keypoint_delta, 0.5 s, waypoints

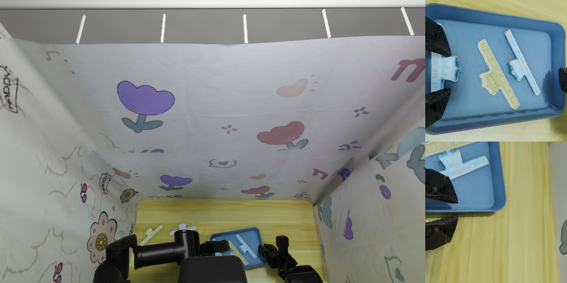R 248 1411 193, -28 82 51, 96 23 17, 21. L 25 1417 158, 41 91 6, 16 -1 -99, 50. Camera 1446, -1 87 50, 100 1 0

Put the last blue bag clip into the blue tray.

R516435470453489493551512509 L431416497508500458494499546
